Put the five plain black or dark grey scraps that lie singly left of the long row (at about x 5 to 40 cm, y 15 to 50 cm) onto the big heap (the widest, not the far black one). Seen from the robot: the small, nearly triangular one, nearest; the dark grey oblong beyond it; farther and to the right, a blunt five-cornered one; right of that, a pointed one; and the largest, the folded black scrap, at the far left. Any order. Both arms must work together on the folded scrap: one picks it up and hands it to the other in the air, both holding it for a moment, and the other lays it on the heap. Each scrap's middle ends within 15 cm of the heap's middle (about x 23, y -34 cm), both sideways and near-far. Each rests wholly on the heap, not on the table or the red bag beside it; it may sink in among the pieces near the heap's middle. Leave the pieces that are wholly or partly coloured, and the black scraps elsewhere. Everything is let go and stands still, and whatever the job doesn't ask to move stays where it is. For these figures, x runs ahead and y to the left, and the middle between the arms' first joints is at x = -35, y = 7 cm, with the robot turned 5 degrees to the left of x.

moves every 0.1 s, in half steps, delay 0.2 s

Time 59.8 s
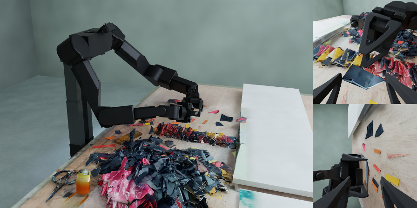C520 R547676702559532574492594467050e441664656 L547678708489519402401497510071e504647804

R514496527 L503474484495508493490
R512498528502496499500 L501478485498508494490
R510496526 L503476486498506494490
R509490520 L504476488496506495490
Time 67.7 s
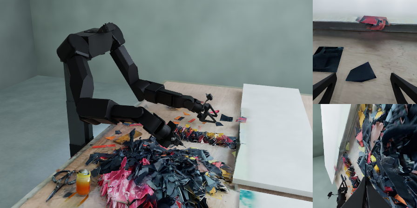C520 R527671598570566528440575473001e425639619 L583695724585548479477499403089e485667783

R482528456501508508500 L510510498501494502500
R485520469500506506500 L510506503
R486522479 L508502505
R489524481 L508504504
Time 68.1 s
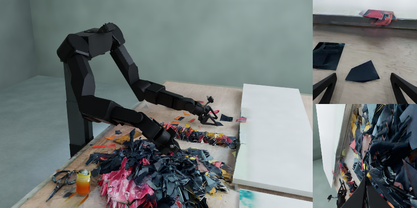C520 R526676590569568526437573475001e427636618 L584698724585550485482500402089e485666780

R489526481 L508504504
R490526484 L507504502
R491524488 L507502502
R491524486 L506502500
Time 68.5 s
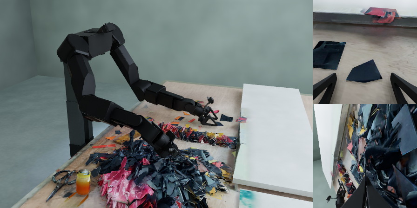C520 R525678587569568525437573475001e428635618 L585700725585550485483501401089e485666780

R491522488 L506502500
R493518492 L506500498
R497514497 L506498498
R497510499 L506498498
